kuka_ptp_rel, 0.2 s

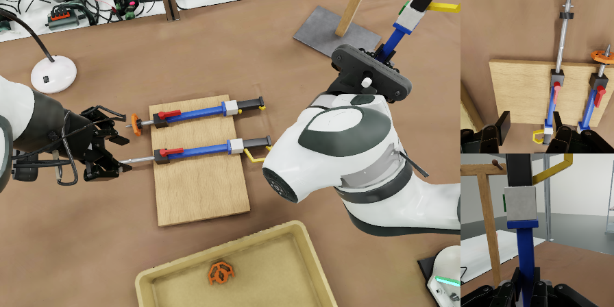R joints 60 4 -7 -135 -72 85 142, 451 -368 323, 60 -79 -12, -80 -60 -1, 18. L joints 7 -1 -45 -135 -32 142 -101, 415 163 213, 0 -38 -93, 100 -1 0, 56. Camera 156 3 778, 35 -8 -93, -24 -97 0

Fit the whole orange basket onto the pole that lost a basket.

R: PTP_REL {A1 -0.08, A2 0.68, A3 0.06, A4 -0.05, A5 0.08, A6 0.31, A7 0.66}
R: GRIP(0.2)
L: GRIP(56.3)
